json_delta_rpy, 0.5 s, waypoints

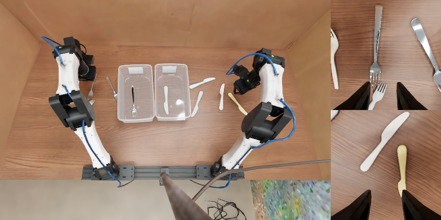R 391 -364 141, 0 4 -100, 46 -89 -3, 38. L 454 395 109, 8 5 -100, -2 -100 -6, 31. Camera 26 37 899, 32 -4 -95, 0 -100 4

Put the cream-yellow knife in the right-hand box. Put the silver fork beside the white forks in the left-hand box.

{"right": {"position": {"x": -9.1, "y": -46.9, "z": -73.8}, "rotation": {"roll": -1.8, "pitch": 1.2, "yaw": 6.7}, "grip": 0.41}, "left": {"position": {"x": 11.5, "y": 24.1, "z": -44.4}, "rotation": {"roll": -3.3, "pitch": -2.0, "yaw": -3.5}}}
